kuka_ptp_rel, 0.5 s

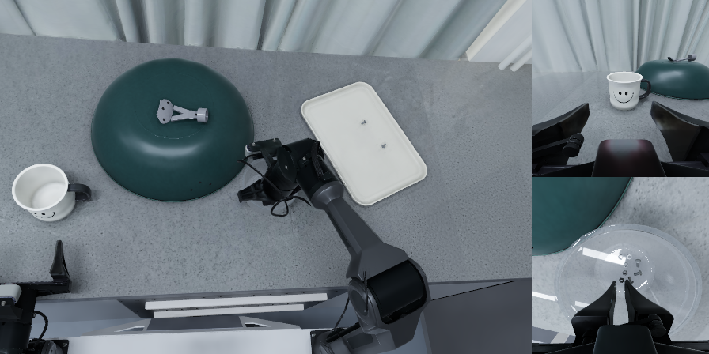R joints 22 97 -76 4 69 5, 306 -149 26, 4 8 -100, 28 -96 -6, 12. L joints 2 -2 3 -4 10 4, 184 300 69, 99 3 -12, 3 -100 -2, 100. Camera -4 4 847, 40 -17 -90, -4 -99 16

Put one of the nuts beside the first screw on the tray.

R: PTP_REL {A1 0.18, A2 1.65, A3 0.38, A4 0.00, A5 -0.44, A6 -0.17}
R: GRIP(11.6)
